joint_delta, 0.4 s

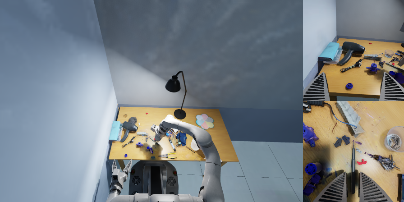R joints 12 -18 -108 -77 105 -64 -5, 543 7 50, 12 16 -98, 81 -59 0, 25. L joints 168 -16 -12 -166 -8 16 -18, 308 269 159, 92 -1 -39, 2 -100 8, 119. Camera -68 74 1279, 67 -1 -74, 2 -100 3

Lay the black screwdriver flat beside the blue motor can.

R482513492518481516512501
